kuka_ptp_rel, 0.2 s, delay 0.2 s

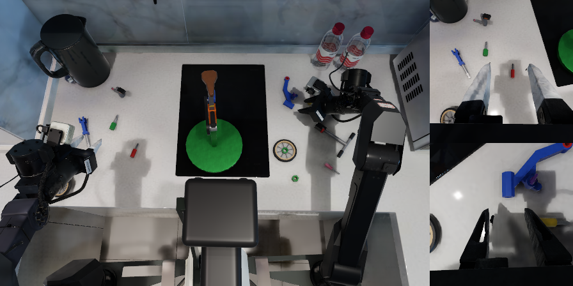R joints -13 126 -100 29 37 -57, 493 -331 53, 36 51 -78, 79 -61 -4, 37. L joints 2 63 -45 2 -12 9, 328 300 247, 76 -19 -62, -24 -97 0, 39. Camera 74 -20 929, 32 0 -95, -4 -100 -1

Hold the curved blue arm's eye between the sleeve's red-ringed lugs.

R: PTP_REL {A1 1.67, A2 2.77, A3 -0.84, A4 -3.14, A5 -0.24, A6 1.48}
R: GRIP(35.7)
L: GRIP(39.2)
